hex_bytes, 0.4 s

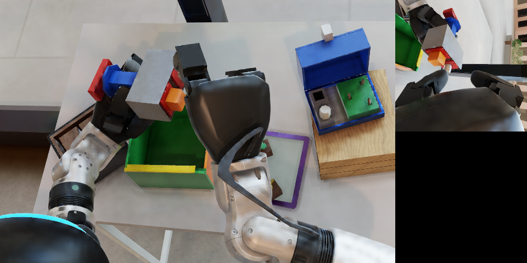R -142 567 339, -54 46 70, -11 -87 48, 32, tips -21 66 130, -22 104 123, -51 43 53. L -243 638 389, 44 -90 -10, 31 5 95, 19, tips 19 69 125, 15 90 124, 47 33 51. Camera 854, -20 88 42, 97 23 0

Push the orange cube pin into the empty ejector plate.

7F0854864ACB8C59ED9B78008008008008008008008008007457A472564BAF8883FFF800800800800800800800800800
